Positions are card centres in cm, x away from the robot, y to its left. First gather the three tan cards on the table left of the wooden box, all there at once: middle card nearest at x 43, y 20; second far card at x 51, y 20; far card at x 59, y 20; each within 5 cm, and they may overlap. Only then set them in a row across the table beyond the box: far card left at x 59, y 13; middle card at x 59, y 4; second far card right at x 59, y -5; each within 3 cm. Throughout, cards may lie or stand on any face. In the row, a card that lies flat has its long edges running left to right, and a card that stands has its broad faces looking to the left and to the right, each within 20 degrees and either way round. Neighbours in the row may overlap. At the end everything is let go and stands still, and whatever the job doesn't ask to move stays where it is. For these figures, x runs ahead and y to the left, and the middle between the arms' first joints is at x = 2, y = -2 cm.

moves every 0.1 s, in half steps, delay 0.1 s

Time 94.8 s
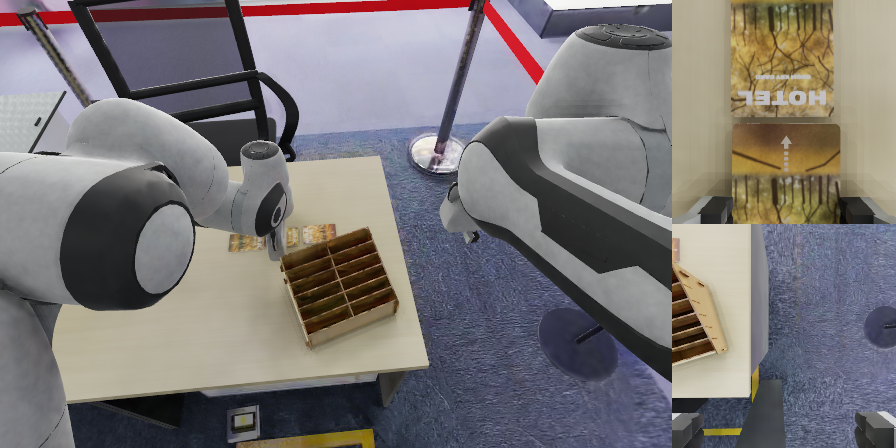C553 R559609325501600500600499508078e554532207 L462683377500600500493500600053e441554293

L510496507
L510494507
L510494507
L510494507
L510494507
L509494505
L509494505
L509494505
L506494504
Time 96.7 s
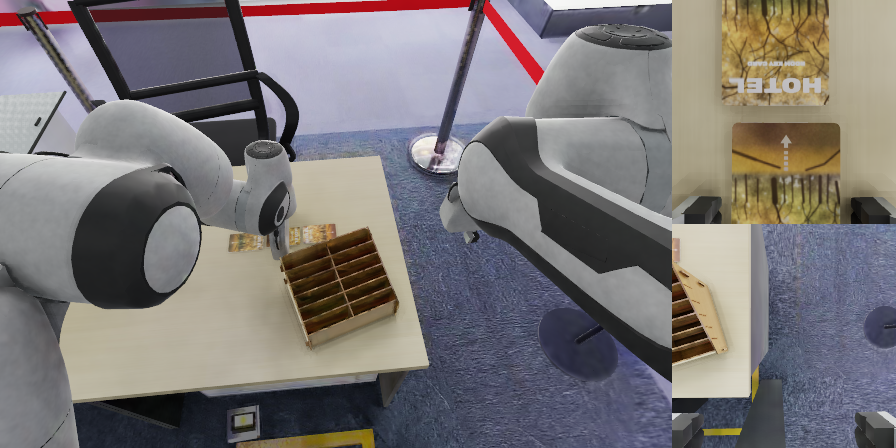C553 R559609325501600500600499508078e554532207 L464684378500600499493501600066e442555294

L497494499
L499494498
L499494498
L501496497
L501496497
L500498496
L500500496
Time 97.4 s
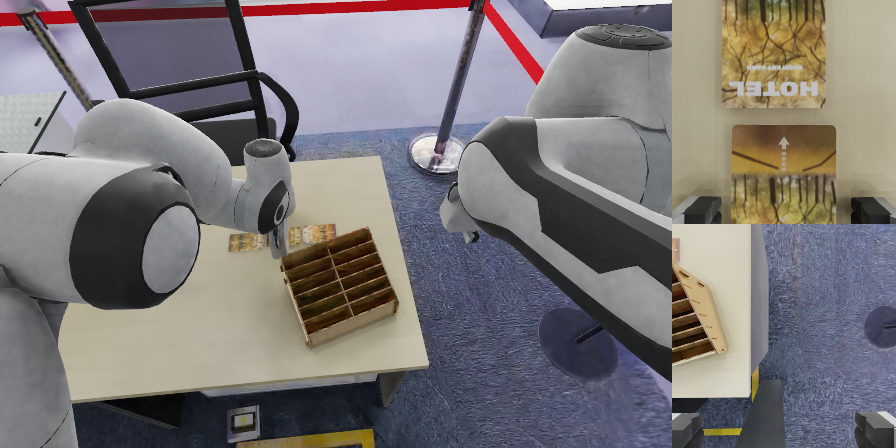C553 R559609325501600500600499508078e554532207 L463683378499600500493500600066e442555294

L500500496
L500502496
L498500496
hold
hold
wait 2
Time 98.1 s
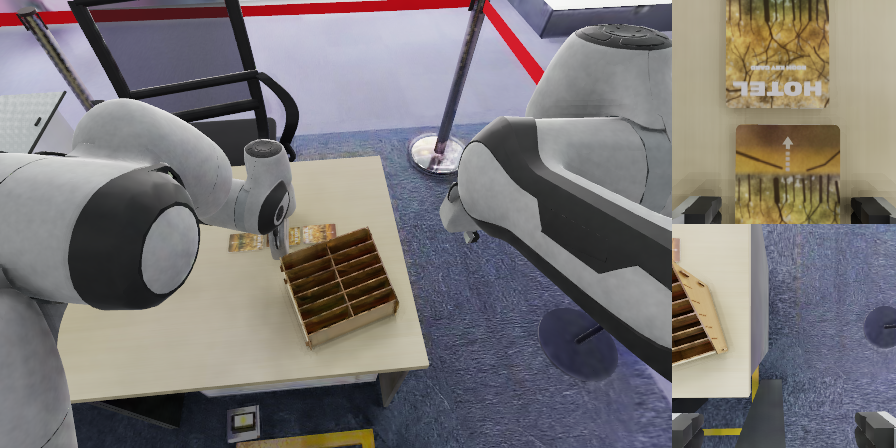C553 R559609325501600500600499508078e554532207 L463683378499600499493501600066e442554293

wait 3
L503472501
L504444503
L511404504
L517376503
L523360502
L528354503
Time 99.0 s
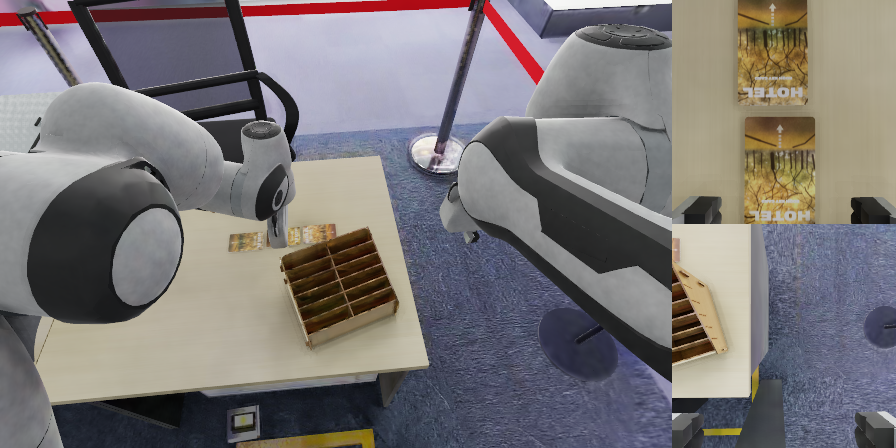C553 R559609325501600500600499508078e554532207 L465667379499600500494500600066e441548287

L529358504
L529362506
L527384510
L525404511
L518446509
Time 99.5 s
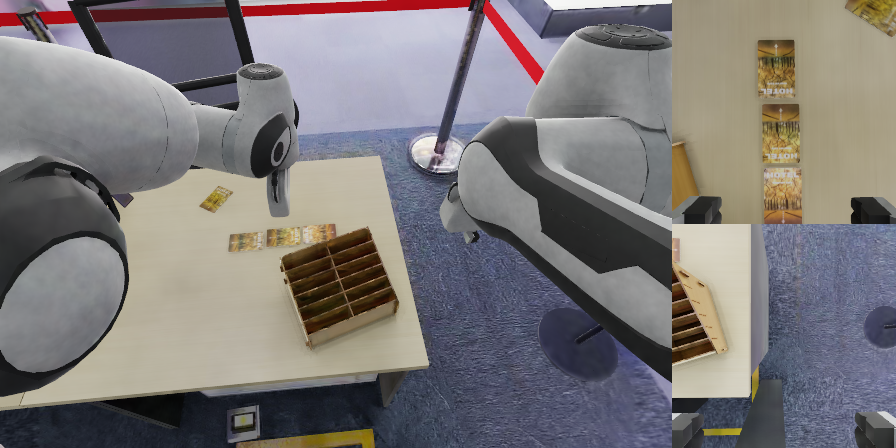C553 R559609325501600500600499508078e554532207 L469641379499600501494499600066e439539277

L513476509
L509498509
L509506509
L507506510
L507506510
L507506510
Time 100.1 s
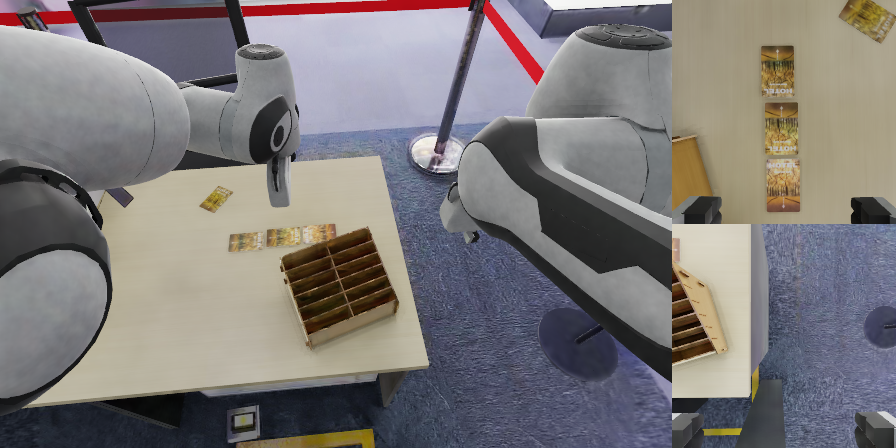C553 R559609325501600500600499508078e554532207 L470638379499600500494500600066e439538274

L507506510
L506504508
L505502506
L504500503
hold
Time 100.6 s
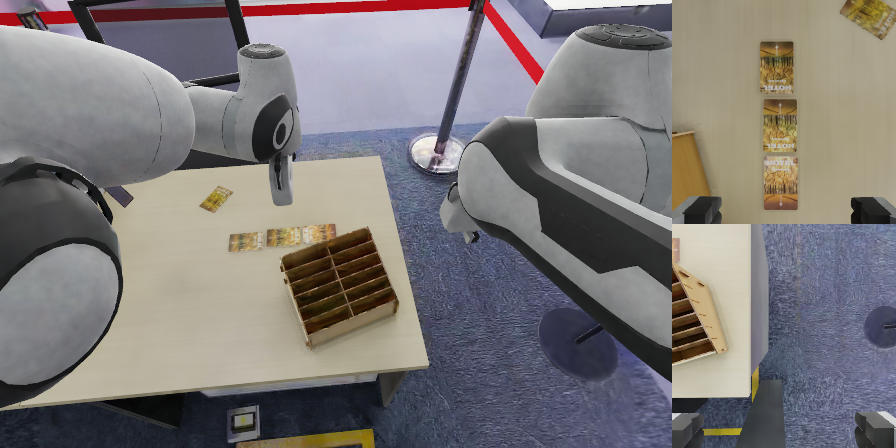C553 R559609325501600500600499508078e554532207 L471639381499600499493500600066e440539276

hold
hold
hold
hold
hold
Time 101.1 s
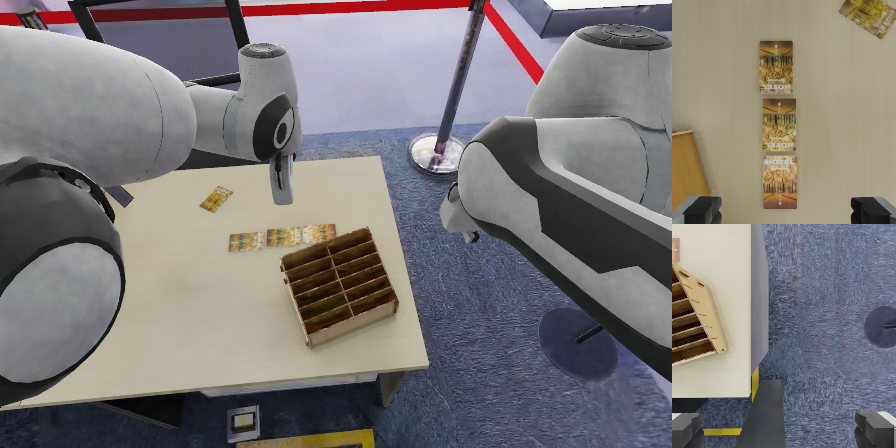C553 R559609325501600500600499508078e554532207 L471638381499600500493500600066e440539276

hold
hold
hold
hold
hold
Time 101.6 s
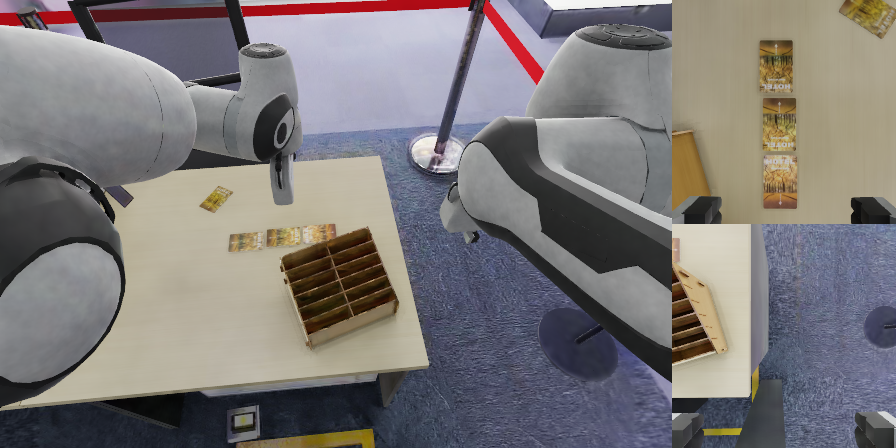C553 R559609325501600500600499508078e554532207 L471638381499600499493500600066e440539276

hold
hold
hold
hold
hold
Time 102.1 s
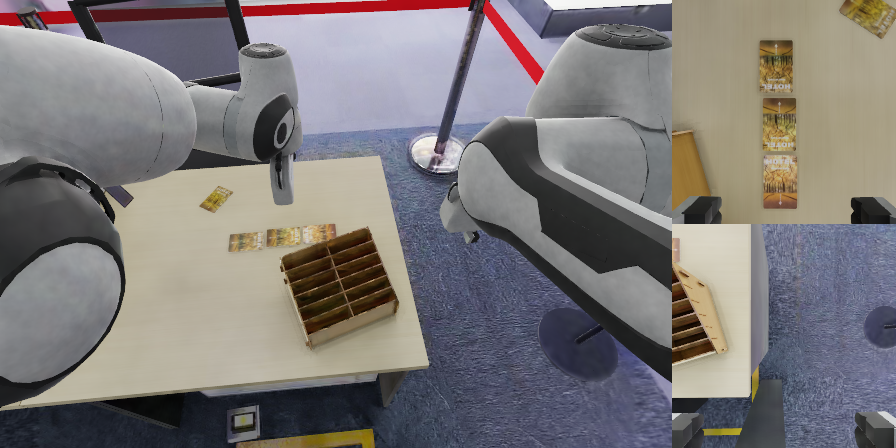C553 R559609325501600500600499508078e554532207 L471638381499600499493500600066e440539276

done
